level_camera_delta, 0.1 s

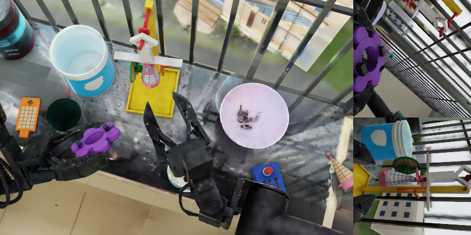R -31 788 272, -39 14 91, 92 0 40, 53. L -113 675 158, 97 -20 16, -2 -67 -74, 86. Camera 891, 0 96 29, 100 0 0

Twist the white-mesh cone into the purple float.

R491503517501501501501 L500500500500500500459
